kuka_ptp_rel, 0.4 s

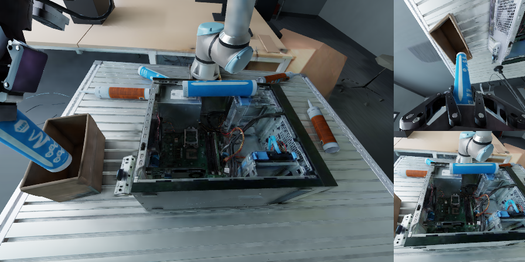R joints 35 -82 105 -149 -65 -29, 571 -385 307, 66 -20 -73, 29 96 0, 48. Camera 737 -123 486, -60 11 -80, 5 99 10

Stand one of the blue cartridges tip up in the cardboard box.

PTP_REL {A1 0.12, A2 1.44, A3 2.00, A4 -3.49, A5 -0.07, A6 0.11}
GRIP(36.5)
